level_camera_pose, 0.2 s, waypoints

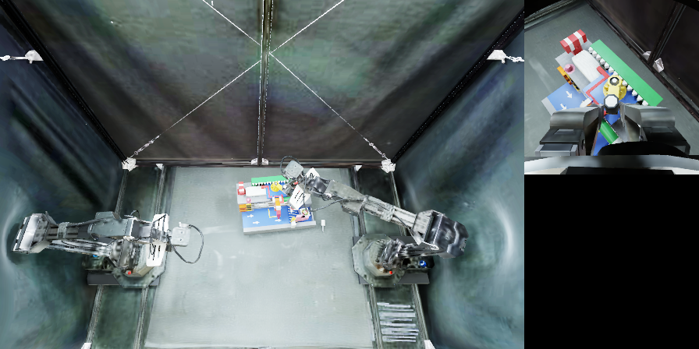R 118 991 423, -54 77 35, 56 2 82, 16. L -256 966 205, 30 95 0, 0 0 100, 0. Camera 1219, 3 90 43, 100 -3 0
R529748356446577535556502582016 L436742301530595500500500600000

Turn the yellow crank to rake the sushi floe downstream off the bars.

R529748356446577535556502583011
